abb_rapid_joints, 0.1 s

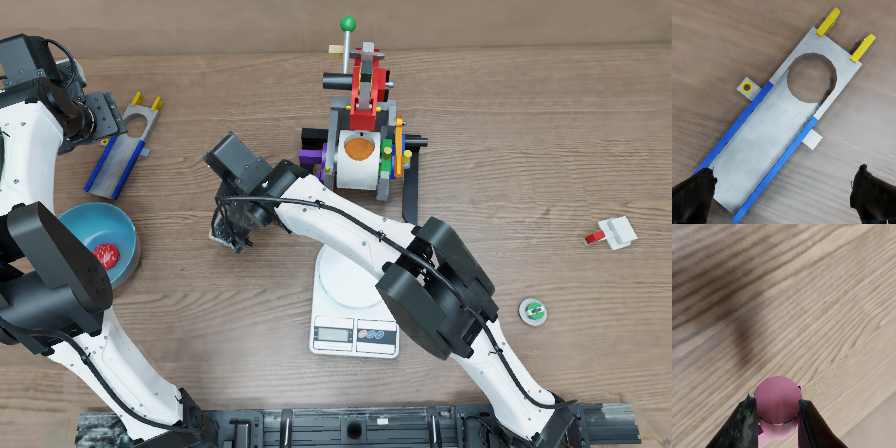R joints 50 138 113 -30 3 -108, 400 196 72, 40 37 -84, 29 81 50, 17. L joints 21 124 106 -42 0 0, 504 441 139, 46 18 -87, 36 -93 0, 63. Camera 65 26 792, 35 0 -94, -3 -100 -1
T_ROB_R: MoveAbsJ [50.4,138.0,112.6,-30.3,2.7,-108.4], vmax, fine, tool0;
T_ROB_R: g_MoveTo 17.2;
T_ROB_L: MoveAbsJ [20.8,124.2,105.7,-42.1,0.0,-0.3], vmax, fine, tool0;
T_ROB_L: g_MoveTo 62.7;

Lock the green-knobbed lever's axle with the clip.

T_ROB_R: MoveAbsJ [49.8,136.8,113.7,-31.6,-0.3,-108.1], vmax, fine, tool0;
T_ROB_R: g_MoveTo 0.0;
T_ROB_L: g_MoveTo 63.9;
